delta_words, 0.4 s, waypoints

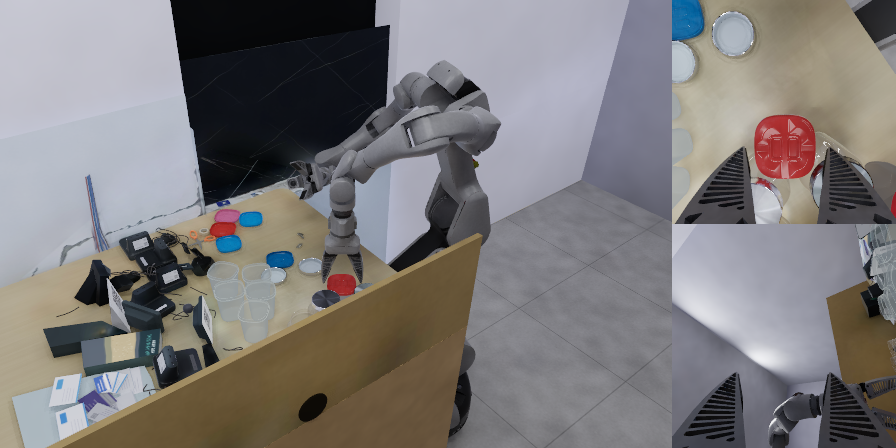R -125 990 1699, -25 -44 -86, 24 83 -50, 109. L 19 1166 1409, 0 100 -1, 100 0 -1, 102. Camera 1294, 0 56 83, 100 0 0

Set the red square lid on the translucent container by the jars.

R right 0 open 2 L left 2 up 53 near 1 tipaway 0 open 1
